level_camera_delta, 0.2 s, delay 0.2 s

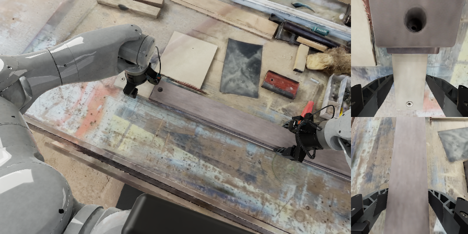R 333 780 189, -39 91 15, 39 1 92, 70. L -128 801 387, -8 100 3, -39 0 -92, 64. Camera 835, 0 95 32, 100 0 0

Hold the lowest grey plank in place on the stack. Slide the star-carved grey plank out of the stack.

R500492505502500500478 L476496513501500500483
